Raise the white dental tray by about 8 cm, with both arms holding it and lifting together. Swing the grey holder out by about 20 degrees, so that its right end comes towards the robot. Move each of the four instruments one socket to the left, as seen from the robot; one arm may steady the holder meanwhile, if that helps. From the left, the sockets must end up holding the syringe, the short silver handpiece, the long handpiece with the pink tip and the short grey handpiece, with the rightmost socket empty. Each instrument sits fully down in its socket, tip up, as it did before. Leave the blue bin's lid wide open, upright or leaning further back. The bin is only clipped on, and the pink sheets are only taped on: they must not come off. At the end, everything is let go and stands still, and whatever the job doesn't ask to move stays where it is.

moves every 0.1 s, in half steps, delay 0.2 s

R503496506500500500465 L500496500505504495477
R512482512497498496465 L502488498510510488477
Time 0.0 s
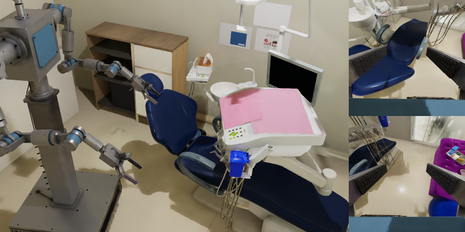C534 R458792556574567492487502401093e315744569 L473805749573567490486500401093e330747775 E500541

R520472525497498496475 L500478500521520477484
R528462536499498496494 L498470500530528467500
R535450547499498494500 L496468501534532460500
R539442555497498492500 L496466501536534458500
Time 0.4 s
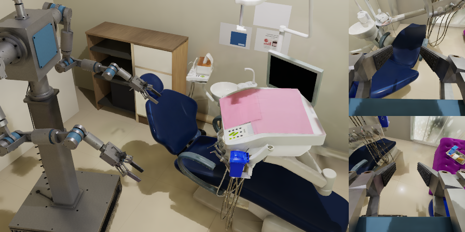C534 R459790558574567491486502401056e316744571 L473802749580559489476514404068e325747777 E500541

R541438559497498492500 L494466501536536460500
R541438560497498492500 L496466501536536460500
R541436560497496492500 L496464501536534460500
R541436560499496492500 L496464499536534458500
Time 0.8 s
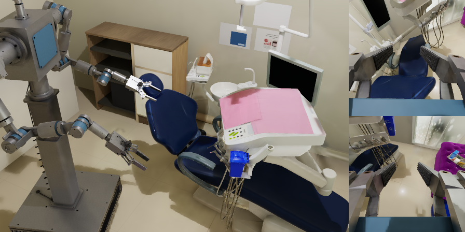C534 R466781568576565491487502401056e322743577 L472795749591537479462548421068e315746780 E500541

R541436559499498492500 L498464498536536458500
R541438559497498492500 L500460498534536458500
R541438559497498492500 L500460500534534458500
R541438559497498492500 L498460500534534460500
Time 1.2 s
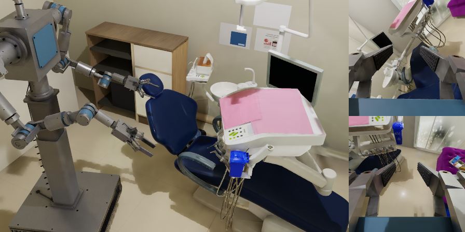C534 R473770580578562492488502401056e330741584 L471789749591517462464579450068e315745779 E500541

R536442553497498492500 L498460500534534460500
R531448546499496494500 L500460502536534458500
R526456537499498494500 L502464502529530465500
R521462529497498494500 L502470502522524472500
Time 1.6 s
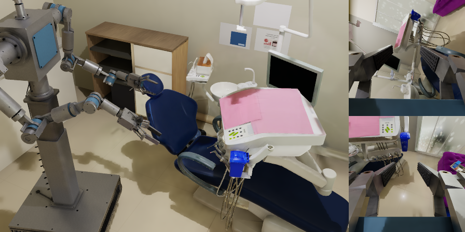C534 R480760590580559492489502401056e336738590 L469782748581504442482597482068e326744787 E500541

R515472522 L502478502515516482500
R512478514 L502484500508510489500
R507484509e509498491 L502492500505504495500
R505486505e504500487 L504494499
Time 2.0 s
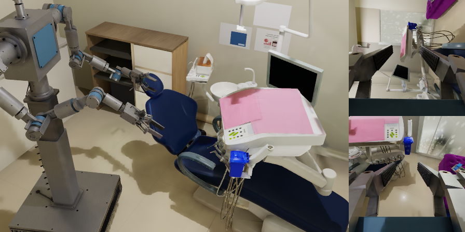C534 R483756595581558492489501401056e339736592 L469777749572501431498600499068e336741795 E500541

R506488501 L504496499
R507488503 L504496499
R505488503 L504494499
R505488503 L504496499
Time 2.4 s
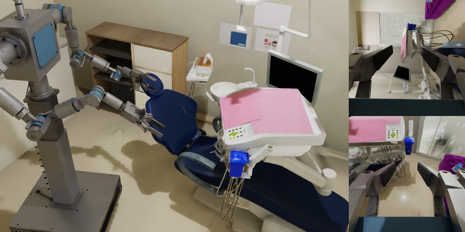C534 R483755596581558492490501401056e340735591 L469777749571501430499600501068e337741796 E500541

R502494502
R502496502
hold
hold
hold
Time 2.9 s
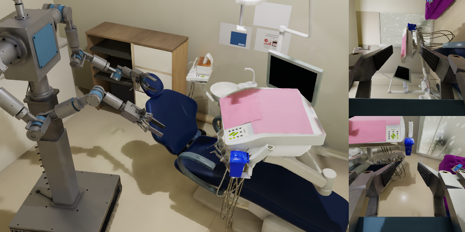C534 R484754596582557492490501401056e341735591 L469777749571501430500600501068e337741796 E500541

hold
B505499501
B509497502
B514496502
B517494503
B519494503
B519494503
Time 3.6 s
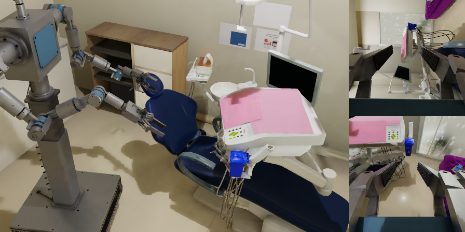C534 R486754596582557492490501400056e343735591 L470777749571501430500600501068e338741795 E500541

B519494503
B519494503
B519494502
B519494502
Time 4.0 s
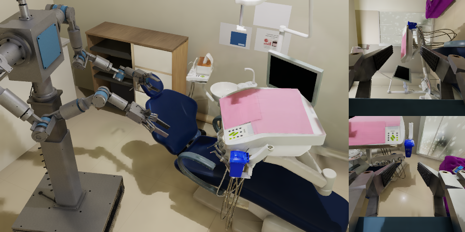C534 R491754595582557493491501400056e347735589 L475777747572501430500600501068e342741793 E500541

B519494503
B519494503
B519494503
B519494503
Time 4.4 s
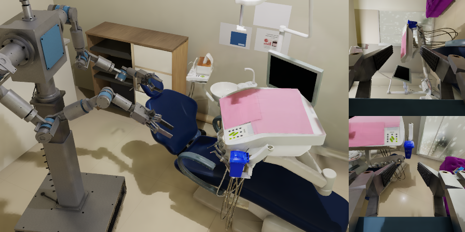C534 R495754593582557493491501400056e352735587 L479777746572501431500600501068e346741791 E500541

B519494503
B519494503
B519494503
B520493502
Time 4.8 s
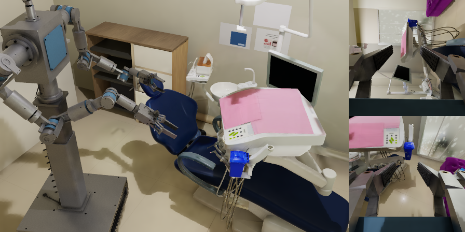C534 R500754592582557494492501400056e357735585 L483777745573501431500600501068e350741789 E500541

B520493502
B520493503
B519494503
B519494503
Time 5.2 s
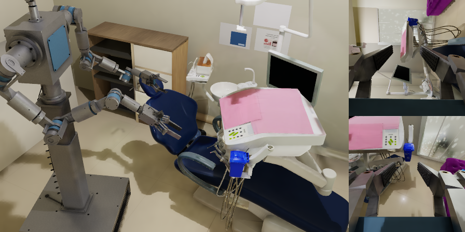C534 R505754591582557494492501400056e362735583 L487777743573501431500600501068e354741787 E500541

B519494503
B519494502
B519494503
B519494503
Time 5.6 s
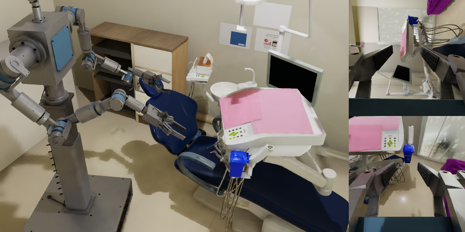C534 R510754590582557495493501400056e367735581 L491777742573501432500600501068e358741785 E500541

B519494503
B519494503
B519494503
B519494502
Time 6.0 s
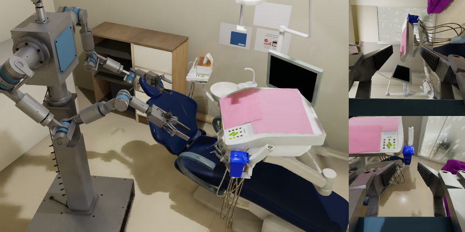C534 R515754589582557495493501400056e372735579 L496777741574501432500600501068e362741784 E500541

B519494502
B519494502
B519493503
B519493503
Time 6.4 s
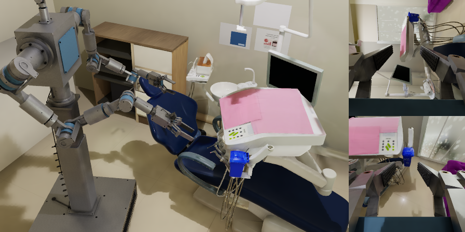C534 R520754588582557495494501400056e377735578 L500777740574501433500600501068e366741782 E500541

B519493503
B519494503
B519494503
B519494503
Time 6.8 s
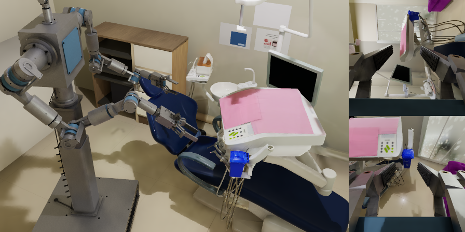C534 R525754586582557496494501400056e382735576 L504777738574501433500600501068e370741780 E500541

B519494503
B519494502
B519494502
B519494502
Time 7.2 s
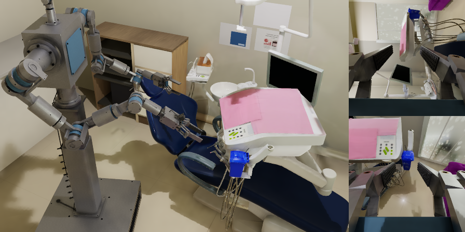C534 R530754586582557496495501400056e388735574 L508777737575501433500600501068e374741778 E500541

B519494503
B519494503
B519494503
B519494503
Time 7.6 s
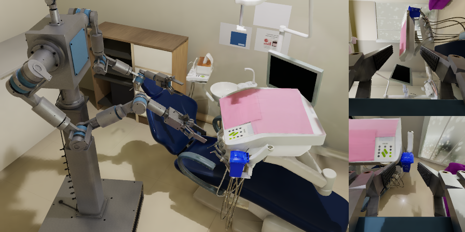C534 R535754584582557497495501400056e393735572 L513777736575501434500600501068e378741776 E500541

B519493503
B519493503
B519493502
B519494502
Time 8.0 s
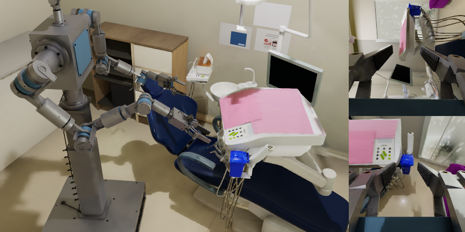C534 R540754584582557497496501400056e398735571 L517777735575501434500600501068e382741774 E500541

B519494502
B519494503
B519494503
B519494503
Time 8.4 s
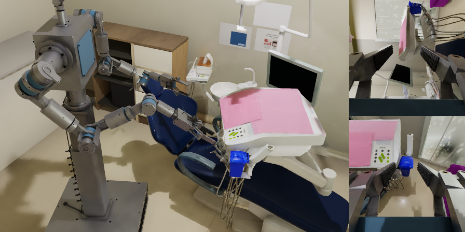C534 R545754582582557497496501400056e403735569 L521777734575501434500600501068e386741773 E500541

B520494503
B520494503
B520494503
B519494503
